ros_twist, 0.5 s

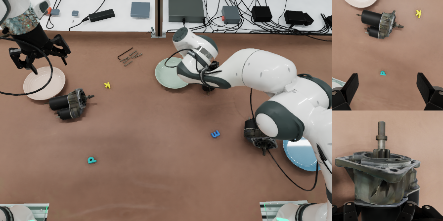R 673 -253 31, 10 -50 -86, -6 -87 49, 63. L 448 338 374, -1 0 -100, 41 -91 -1, 88. Camera -2 -4 951, 46 -3 -89, -1 -100 3

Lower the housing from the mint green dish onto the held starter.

right_twist: {linear: {x: 0.001, y: 0.002, z: -0.001}, angular: {x: 0.01, y: 0.00, z: -0.01}}
right_gripper: {position: 0.081}
left_twist: {linear: {x: 0.000, y: 0.000, z: 0.000}, angular: {x: 0.00, y: 0.00, z: 0.00}}
left_gripper: {position: 0.088}
